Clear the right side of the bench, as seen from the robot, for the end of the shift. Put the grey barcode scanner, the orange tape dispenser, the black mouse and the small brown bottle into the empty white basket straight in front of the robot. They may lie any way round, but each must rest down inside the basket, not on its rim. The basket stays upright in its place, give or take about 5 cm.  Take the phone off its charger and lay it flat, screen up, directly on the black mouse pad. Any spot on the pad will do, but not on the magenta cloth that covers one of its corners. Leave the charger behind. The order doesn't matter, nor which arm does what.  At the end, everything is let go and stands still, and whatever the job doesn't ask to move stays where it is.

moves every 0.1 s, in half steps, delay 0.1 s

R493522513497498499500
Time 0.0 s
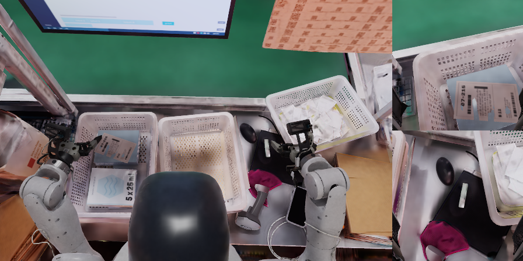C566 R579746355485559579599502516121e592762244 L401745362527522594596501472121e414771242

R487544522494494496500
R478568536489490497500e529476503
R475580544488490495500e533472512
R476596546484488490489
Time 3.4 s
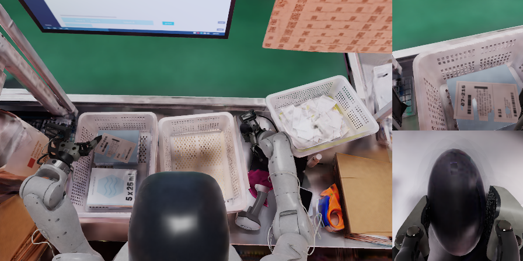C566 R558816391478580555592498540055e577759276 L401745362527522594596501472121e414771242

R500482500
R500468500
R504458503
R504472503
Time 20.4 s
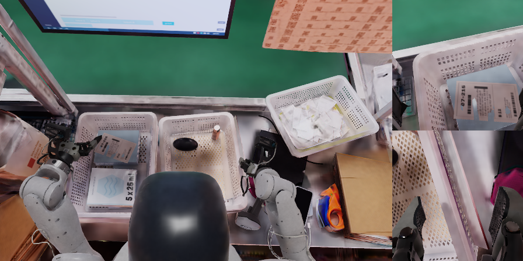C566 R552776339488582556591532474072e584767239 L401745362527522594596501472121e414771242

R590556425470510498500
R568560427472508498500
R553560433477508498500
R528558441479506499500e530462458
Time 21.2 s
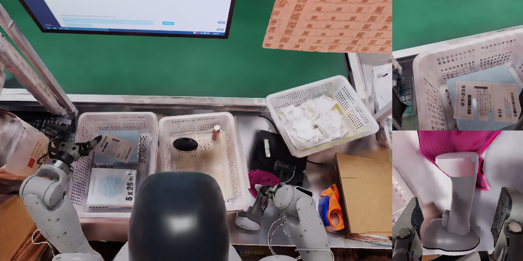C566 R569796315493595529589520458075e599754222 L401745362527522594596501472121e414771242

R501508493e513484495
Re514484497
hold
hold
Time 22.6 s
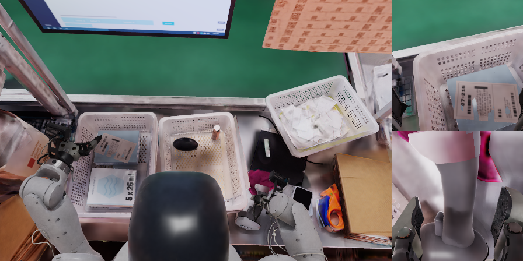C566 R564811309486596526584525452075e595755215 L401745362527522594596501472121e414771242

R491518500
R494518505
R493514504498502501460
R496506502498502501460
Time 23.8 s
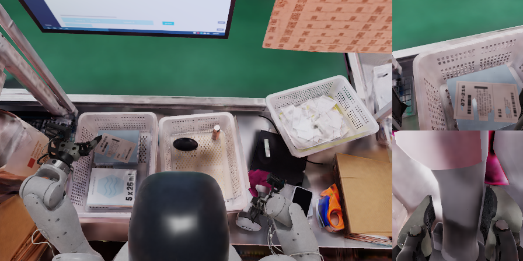C566 R563813308485596525584525451049e594756214 L401745362527522594596501472121e414771242

R514480488
R507492496
hold
hold
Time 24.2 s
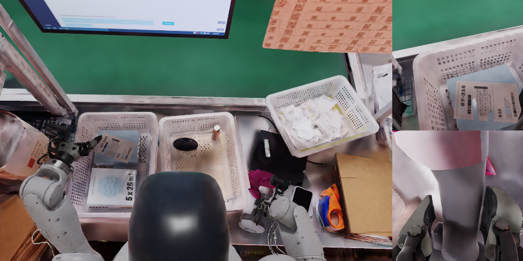C566 R565811306486596525584525451049e595754212 L401745362527522594596501472121e414771242

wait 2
R504484498504488500490
R507470496506478499490
R513448500509470495490
R515430503511462495490
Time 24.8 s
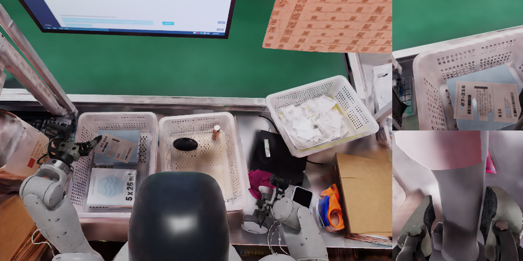C566 R566805306482595526590527465049e598750212 L401745362527522594596501472121e414771242

R510408515511454495490e564436528
R506396524509452495490e572428549
R497396533507450492490
R485402537505450493490
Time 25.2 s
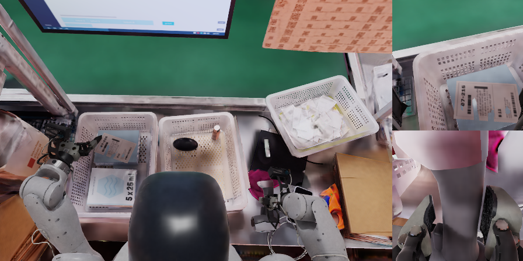C566 R564786309474594523596527499049e609737220 L401745362527522594596501472121e414771242

R468420539503450492490
R456436536499452489490e567318618
R447454532495450487490e537188643
R455470527492450479490e483194652
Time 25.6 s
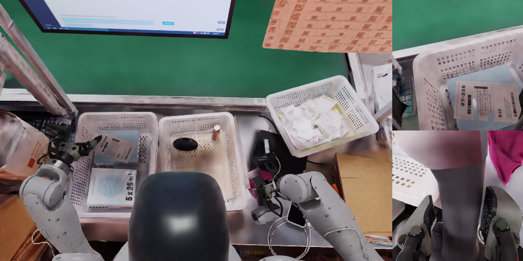C566 R554772316469594515592525530049e616713242 L401745362527522594596501472121e414771242

R431482524489444479490e434256670
R408490527487438480490e403328675
R403500525488438481490
R412506525492446484490
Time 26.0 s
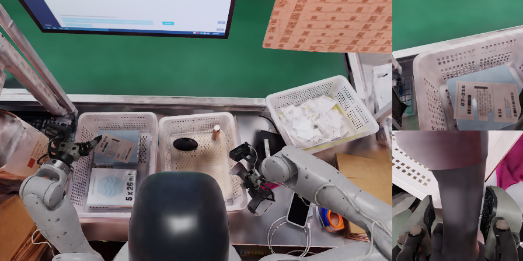C566 R539769321477597498577519561049e606677268 L401745362527522594596501472121e414771242

R417508522493450486490
R415510523493450486490
R413516522492450488490
R412522520494450492490
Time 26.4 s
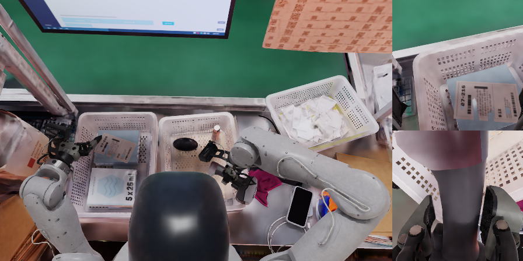C566 R522771325489598486552518584049e586673289 L401745362527522594596501472121e414771242

R413544515495450498490
R418562510495450503490
R439590495495460512490
R457606486494470519490
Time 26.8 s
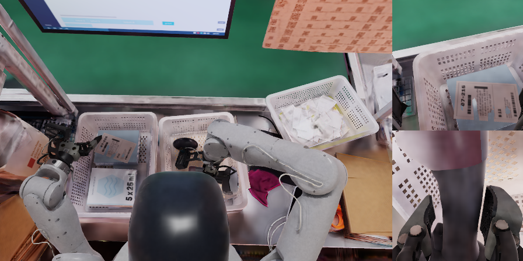C566 R507780327492598481523521595049e571678300 L401745362527522594596501472121e414771242

R482604478493482517490
R492592479496490513490
R499572485497496508490
R503558492
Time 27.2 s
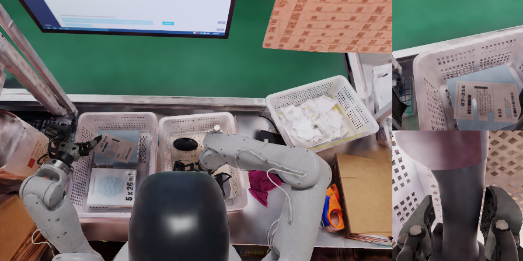C566 R502800322484596476508525596049e568691306 L401745362527522594596501472121e414771242

R503538496
R502526499
R501514502501500502514
R502506504500500500513e492496502
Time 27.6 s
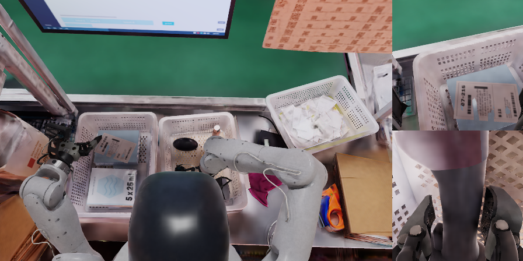C566 R502806322483596476508526596050e568695306 L401745362527522594596501472121e414771242

R502502504500500500511e492492502
R502500504
hold
hold
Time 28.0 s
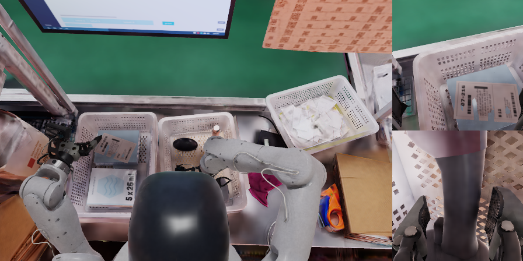C566 R502806322483596476508526596061e567694306 L401745362527522594596501472121e414771242

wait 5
R502476504
R503454505
R518424504504512500500
R533408503508522498500
R557404502514534497500
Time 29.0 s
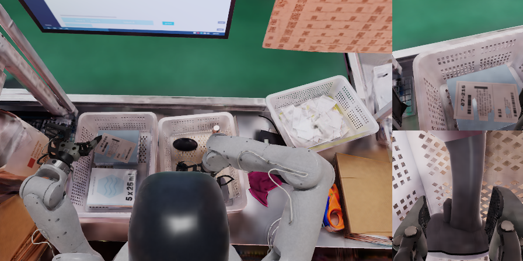C566 R505796322483596478513524596061e572688303 L401745362527522594596501472121e414771242

R572410499519544497500
R583424491516548496500
R584436489516548496500
R586454488515548499510
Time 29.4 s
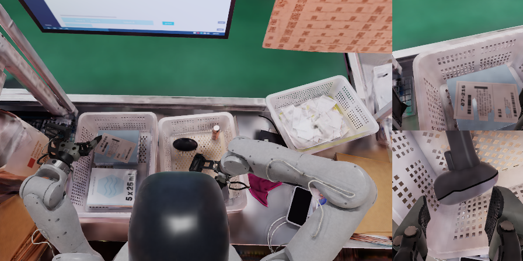C566 R522778322483599498547510588061e591675286 L401745362527522594596501472121e414771242

R588464487513548500510
R592482487512548501518
R591492489511548503512
R595502488509550504519
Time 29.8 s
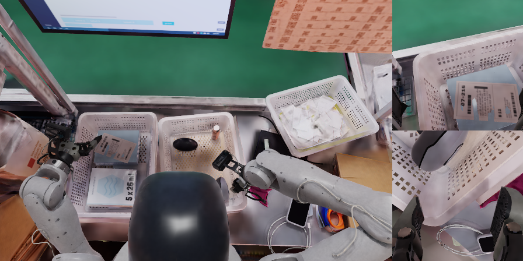C566 R541774320486598513574502568080e607677267 L401745362527522594596501472121e414771242

R593506489509552504513
R590512488509552504516
R588512489509550504510e548636379
R585512490510550506506e520544402
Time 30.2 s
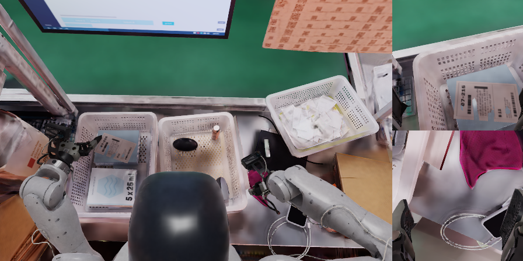C566 R564777317494597522593497538100e617687247 L401745362527522594596501472121e414771242

R580510495513552507500e492456432
R608512492513556500500e480414443
R619512487510554493500
R605514482510550493500
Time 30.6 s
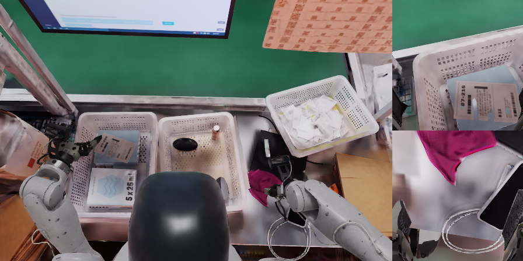C566 R581780316500595532600499502100e617684234 L401745362527522594596501472121e414771242

R598516481512548494500
R590518479512542494500
R581518479512536494500
R571518480510530493500
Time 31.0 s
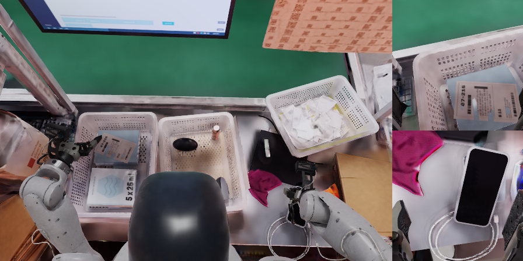C566 R599783313515590540596496472100e615679229 L401745362527522594596501472121e414771242

R566520480509524491500
R552518487506516495500
R541516488503510496500
R522508495
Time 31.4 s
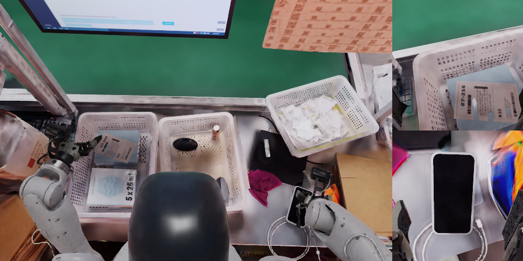C566 R609786310524588542592494461100e614679227 L401745362527522594596501472121e414771242

R507504496
hold
hold
R492520493504502500500
R484540486510506497500
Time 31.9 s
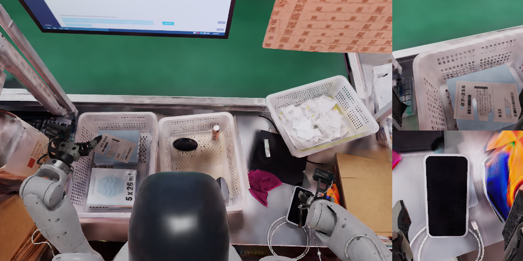C566 R611787310526586544591493459100e615681227 L401745362527522594596501472121e414771242

R472562476510506497500
R465572475510506497500
R474552480504504500500
R478550487503502501500
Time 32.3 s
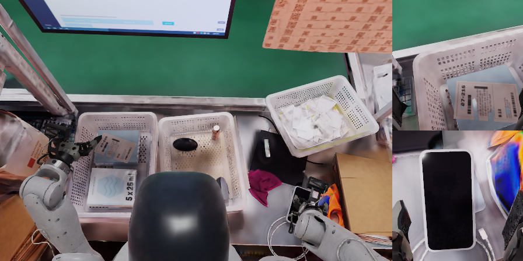C566 R607798306530582549589494454100e618689230 L401745362527522594596501472121e414771242

R487552497506504499500
R487560497
R495552503500502500500
R502536508
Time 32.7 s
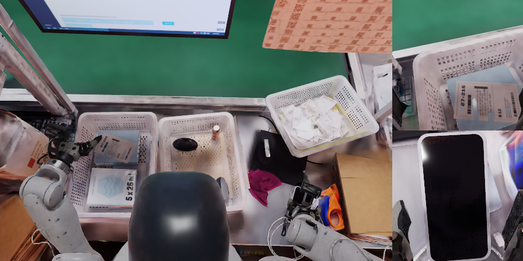C566 R606807307533580551588494452100e620698234 L401745362527522594596501472121e414771242

R499528507
R500514504500500500460
R498506501500500500460
R497502499500500500460
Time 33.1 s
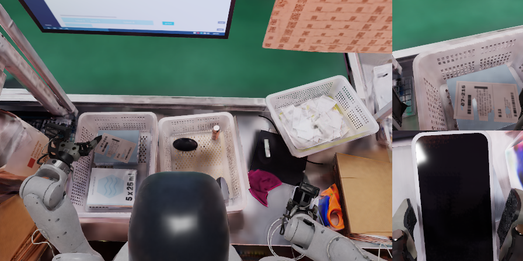C566 R606810308533579551588494452083e620702235 L401745362527522594596501472121e414771242

R499502498498500501460
R499502498498500501460
R499502498498500501460
R499494498
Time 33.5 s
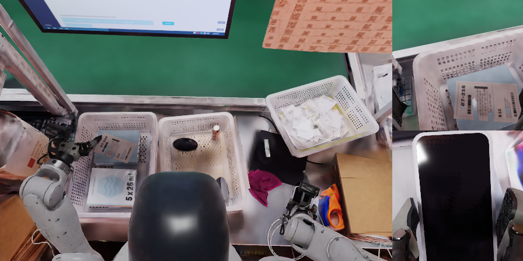C566 R606810308533580551588494452083e620701235 L401745362527522594596501472121e414771242

R499484498
R500468500
R503456505
R505468506
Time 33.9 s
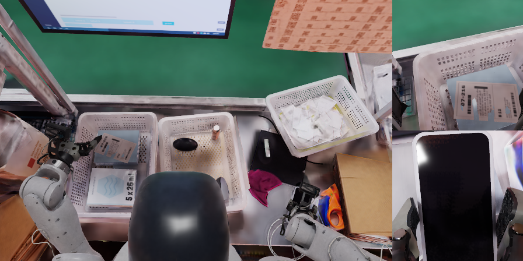C566 R606806307532581550588494452083e620699234 L401745362527522594596501472121e414771242

R505484504
R502494504
R500496504
R500496504
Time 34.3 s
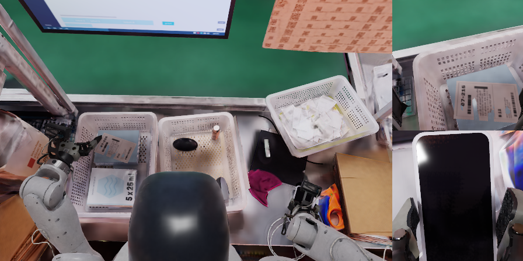C566 R606805307533580550588494452083e620697233 L401745362527522594596501472121e414771242

R500496504
R501496502
hold
hold
hold
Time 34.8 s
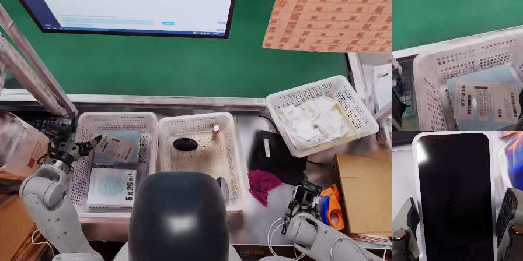C566 R606804307533580550588494452083e620696233 L401745362527522594596501472121e414771242

hold
R495500516501490502490
R489500535501480502490
R488498551500470500490
R482500561500462500490
R480502571500458500490
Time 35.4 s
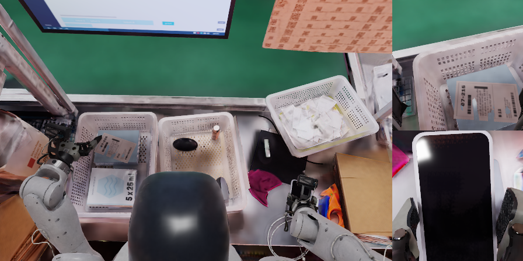C566 R603804317520580556596495472083e620698234 L401745362527522594596501472121e414771242

R480504575499456503490
R482506579499456503490
R487508581500456500490
R488512578500458500490
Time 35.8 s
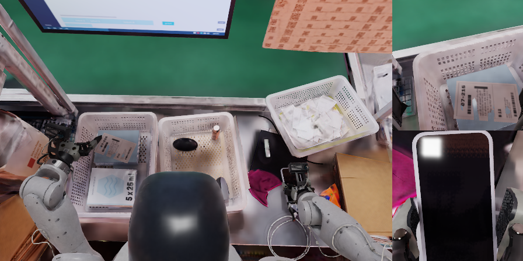C566 R598805332500582558600496506083e620705238 L401745362527522594596501472121e414771242

R491516574502462499490
R497526569504470500490
R502534562504474500490
R504540543503482501490
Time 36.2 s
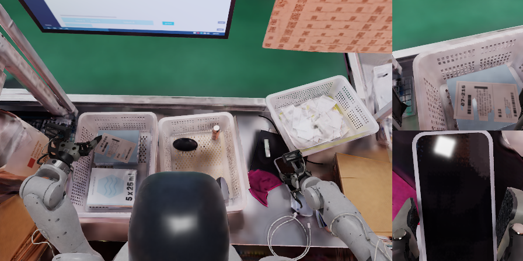C566 R597810345486581557595495531083e619716242 L401745362527522594596501472121e414771242

R505538531503490501490
R503530519
R501522511
R497512504503498501514
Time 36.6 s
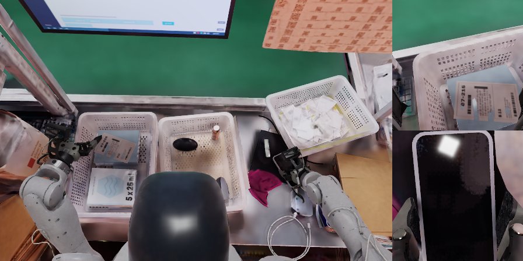C566 R598816350483580557594495534083e618723246 L401745362527522594596501472121e414771242

R498506501500498500513
R498506496500500500511
R499504498
R498506496
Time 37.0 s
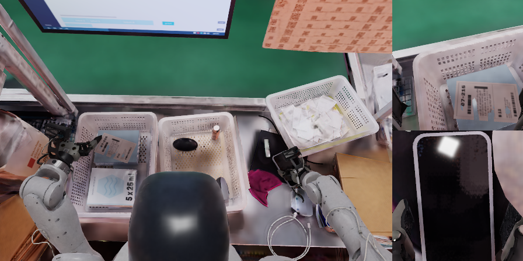C566 R598816350483579558594494535095e617724246 L401745362527522594596501472121e414771242

R498506496
R498504496
R498504496
hold
hold
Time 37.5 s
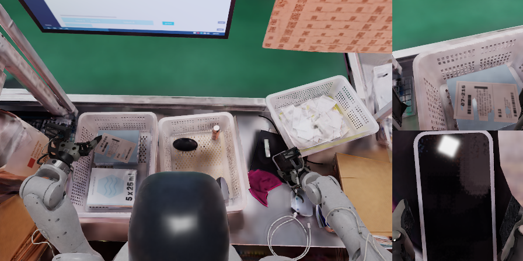C566 R598816350483580558594495535095e617724246 L401745362527522594596501472121e414771242

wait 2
R503482496
R507462492
R534448483494512501506
R554446477489522501506
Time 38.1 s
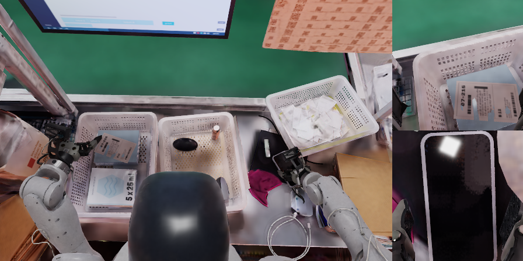C566 R599813348483580557594496534095e618721244 L401745362527522594596501472121e414771242

R565456474487530500507
R567466473487534500500
R562476475487532500500
R556482478487528502500
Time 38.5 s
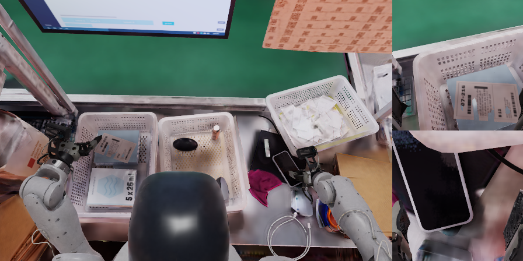C566 R612805342495586551599500510103e620712241 L401745362527522594596501472121e414771242

R545486484492524502500
R543488487493522499500
R530492489494516501500
R524492494496512502500
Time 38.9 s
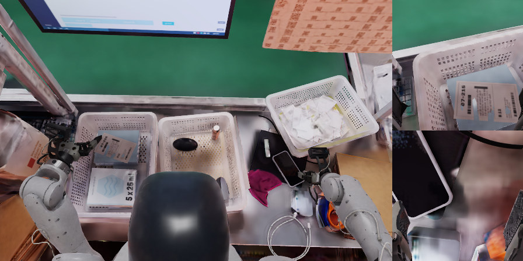C566 R619804339501589545600501495103e620709240 L401745362527522594596501472121e414771242

R517492498497508499500
R509494500
R504494503
R503496501
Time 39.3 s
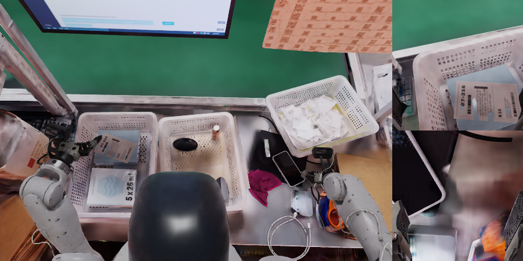C566 R621804338502590544600501492103e620709240 L401745362527522594596501472121e414771242

R504496503
R504496503
R503496501
hold
hold
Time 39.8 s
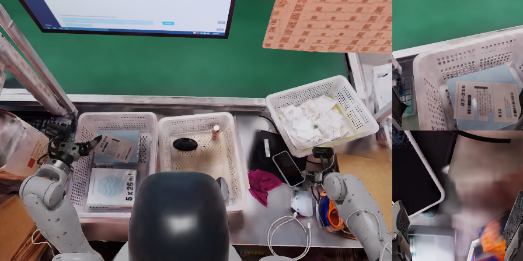C566 R621803338503590544600501492103e620709240 L401745362527522594596501472121e414771242

hold
hold
R498514501
R500526500
R497538499
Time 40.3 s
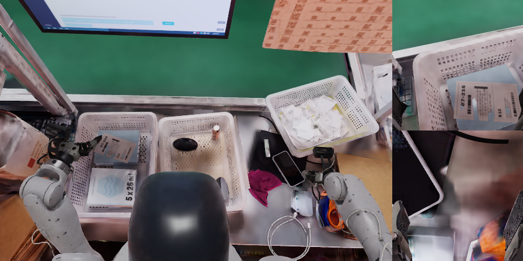C566 R622805339503589545600501492103e620710240 L401745362527522594596501472121e414771242

R497544495
R495536489
R496526484
R502514470
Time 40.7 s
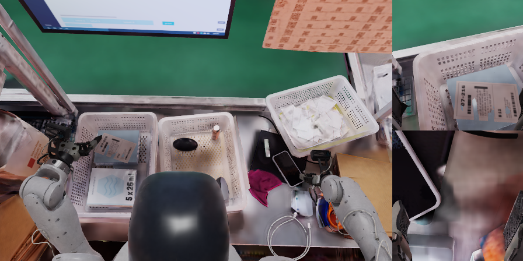C566 R622811337503589545600501492103e620711240 L401745362527522594596501472121e414771242

R505508457
R512504449
R511504447
R511504447
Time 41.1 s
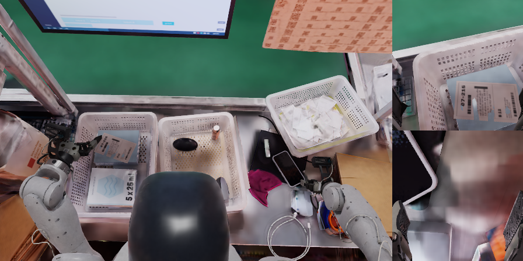C566 R623811330502589545600501492103e620706238 L401745362527522594596501472121e414771242

R511504447
R509504448
R505504448
R501502448
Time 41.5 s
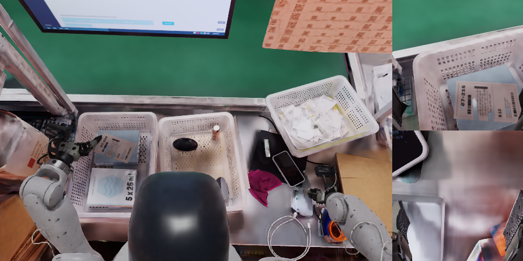C566 R624811322503589545600501492103e620699236 L401745362527522594596501472121e414771242

R501502448
R501504448
R501504448
R499494467
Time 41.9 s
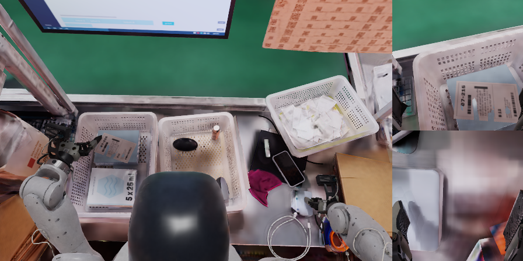C566 R624811312503589545600501492103e619692234 L401745362527522594596501472121e414771242

R501484488
R494470488
R486460478501502497500
R487466444502504495510
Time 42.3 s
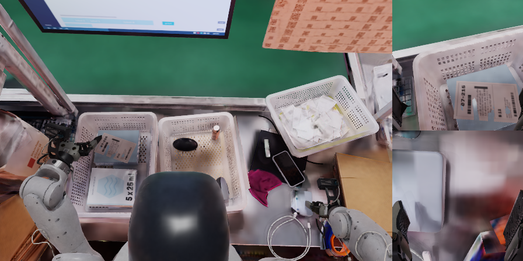C566 R623807309503589545600501491103e618687233 L401745362527522594596501472121e414771242

R488474419503506492510
R495488397500508491512
R498496391500506491507
R508504388498506492506
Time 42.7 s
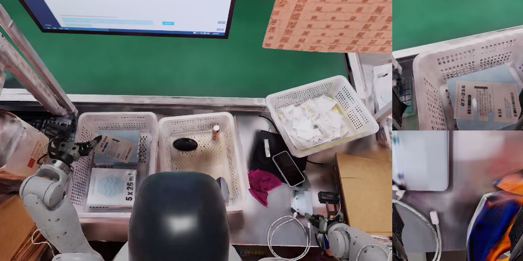C566 R620803294509588547599496487115e614676230 L401745362527522594596501472121e414771242

R515508389496506493500
R527504403496504493500
R535502415496502493500
R542498436496500493500
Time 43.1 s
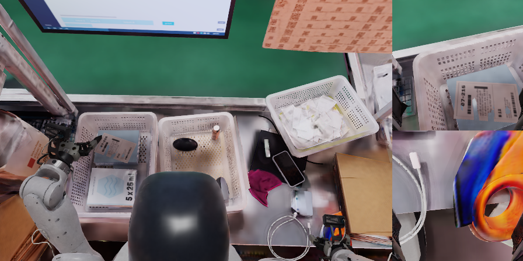C566 R625803273516587547598491485119e611671230 L401745362527522594596501472121e414771242

R543496451495498496500
R537494468
R533496472496498497500
R519498484
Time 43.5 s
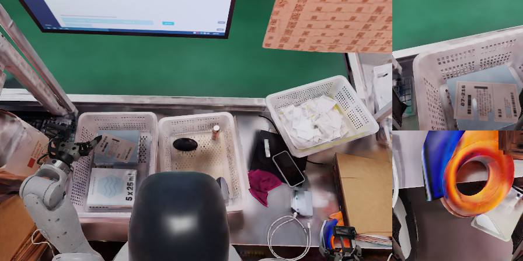C566 R632802266517588545598489486119e610670230 L401745362527522594596501472121e414771242

R507500492
hold
hold
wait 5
R498498505499504498500
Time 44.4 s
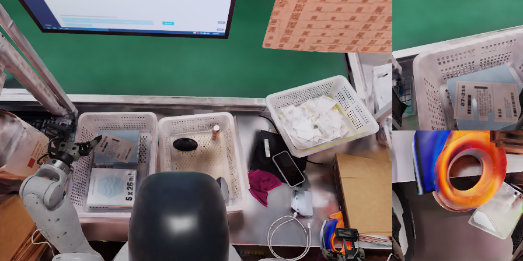C566 R633802265517588545598488486119e610669230 L401745362527522594596501472121e414771242

R496498509499508498500
R493496513501510502500
R495496512501508502500
R499506512
